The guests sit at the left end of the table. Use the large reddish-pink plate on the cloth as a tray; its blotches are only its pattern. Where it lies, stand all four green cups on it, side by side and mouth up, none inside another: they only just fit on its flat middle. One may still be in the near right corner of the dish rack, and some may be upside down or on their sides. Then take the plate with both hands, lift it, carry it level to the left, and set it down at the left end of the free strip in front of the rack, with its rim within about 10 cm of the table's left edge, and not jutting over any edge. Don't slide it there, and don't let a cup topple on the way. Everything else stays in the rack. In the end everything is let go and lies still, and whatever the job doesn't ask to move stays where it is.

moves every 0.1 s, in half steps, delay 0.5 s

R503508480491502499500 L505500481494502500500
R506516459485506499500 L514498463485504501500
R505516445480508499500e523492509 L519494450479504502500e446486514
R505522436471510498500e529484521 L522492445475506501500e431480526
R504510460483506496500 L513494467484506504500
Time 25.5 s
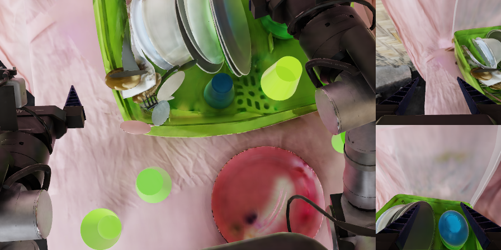C579 R535670352468528591594498534104e572690244 L432700305497557582600501503104e440696198

R501506463484504498500 L516492470484506502500
R507520446470510499500e511478539 L522496451470506501500e371430539
R505514445468512500500e533460554 L524488452469508503500e310376545
R505514447471510496500 L516496442465510509500e342360552
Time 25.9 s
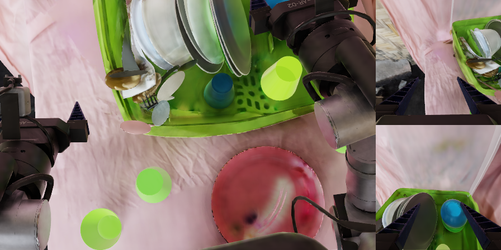C579 R536674342473542587596502528104e573689245 L435701296499568573600501501104e434694200

R506516448470510494500 L519494448467510508500
R515524443465510492500e612354562 L524492450467508504500
R515520449467510493500e560382544 L528490451469508503500e466406558
R512518453468512495500 L531490447469508503500
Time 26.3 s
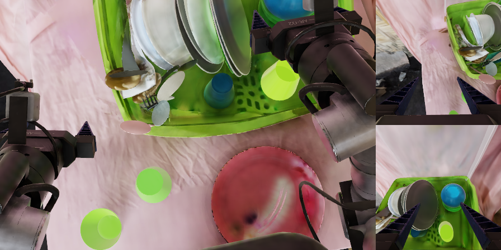C579 R538679332480558579598506521104e578683252 L440700287503580561600499496104e419686207

R509518451468512495500 L529488476475506503500
R509518450466512496500e508438521 L527486503482504503500e512448560
R509518450466512496500e508446516 L515492507490502502500e502454533
R509518450469512497500 L502496506
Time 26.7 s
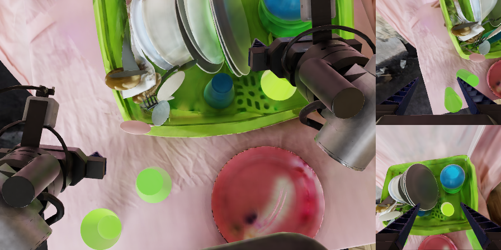C579 R539683320486576563599509511104e598661264 L445699275504593537599500490104e398662219

R509522445469510497500
R510524443467512498500e504476505 Le489468498
R510520447471512498500e505476502 Le486458497
R508516459478508498500
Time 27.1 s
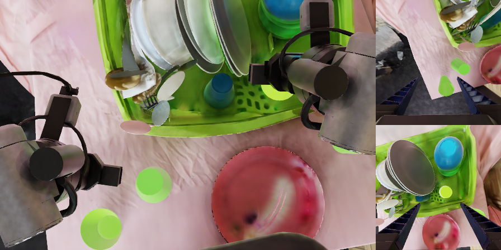C579 R540687308493591542600508500104e601647269 L452697270504598521599500486104e397650229

R506514466482506498500
R504510473487506499500e508476499 Le490460495
R503510475489504498500e510468498 Le487450494
R504506483493502498500 L496500500
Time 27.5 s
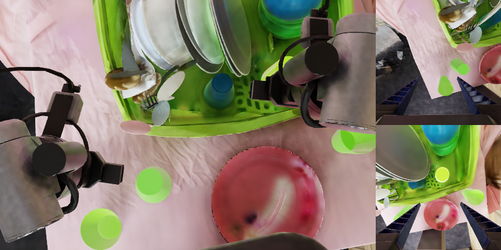C579 R542692296497598519599505490104e602642271 L452697271503598521599500486104e396644230

R503506486496502500500
R502506489496502500500 Le492462497
R501506487496502500500e508466499 Le492456497
R501504487496502500500e510456498
